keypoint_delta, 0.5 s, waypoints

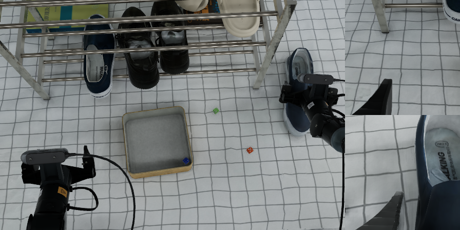R 376 955 460, 5 61 79, 100 1 -6, 100. L -252 816 222, -13 59 80, 99 8 10, 99. Camera 1013, 0 93 36, 100 0 0

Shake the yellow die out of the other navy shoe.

R500510506500500500500501498 L500500500505499500496499499
